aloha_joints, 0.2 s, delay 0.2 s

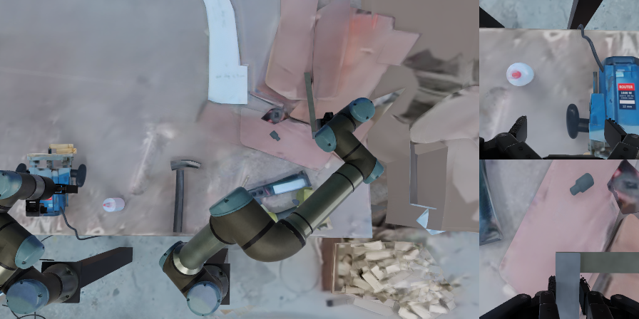R joints 41 -48 60 -96 -86 36, 600 -751 129, -3 14 -99, 99 10 -1, 27. L joints 53 -108 118 -101 -90 -37, 365 196 247, 0 0 -100, -1 100 0, 87. Camera 315 -424 1397, 14 0 -99, 1 -100 0
[0.923, -1.884, 2.056, -1.756, -1.576, -0.638, 0.99, 0.723, -0.834, 1.054, -1.671, -1.504, 0.633, 0.31]

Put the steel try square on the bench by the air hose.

[0.923, -1.884, 2.056, -1.756, -1.576, -0.638, 1.00, 0.732, -0.851, 1.080, -1.687, -1.506, 0.657, 0.00]
